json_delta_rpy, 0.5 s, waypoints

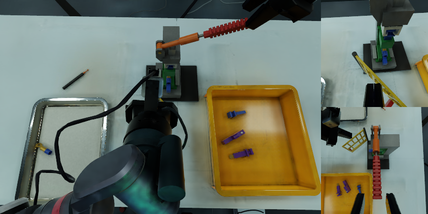R 399 -153 355, -1 41 -91, 100 1 0, 31. L 283 29 172, 74 -4 -67, -6 -100 0, 0. Camera 139 14 612, 29 0 -96, 1 -100 1

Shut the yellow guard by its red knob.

{"right": {"position": {"x": -0.1, "y": 0.2, "z": 0.0}, "rotation": {"roll": 0.0, "pitch": 0.0, "yaw": 0.1}, "grip": 0.67}, "left": {"position": {"x": 16.7, "y": -20.8, "z": -0.2}, "rotation": {"roll": -0.7, "pitch": -5.7, "yaw": 1.2}}}
